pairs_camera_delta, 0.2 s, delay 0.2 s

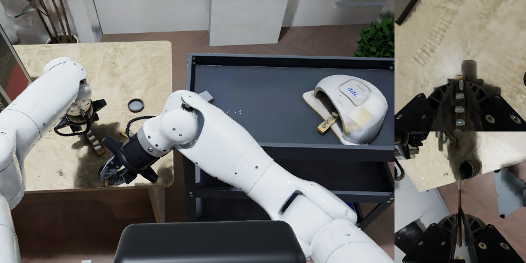R -212 112 778, -71 56 43, 70 64 32, 4. L -331 -10 988, -15 39 91, 81 -48 34, 19. Camera 832, 1 -58 -82

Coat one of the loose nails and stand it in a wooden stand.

R: position x=+0 y=+0 z=+0 grip=-4 | L: position x=-1 y=-9 z=-15 rotation rx=+0.0 ry=+0.0 rz=+0.3 grip=+1
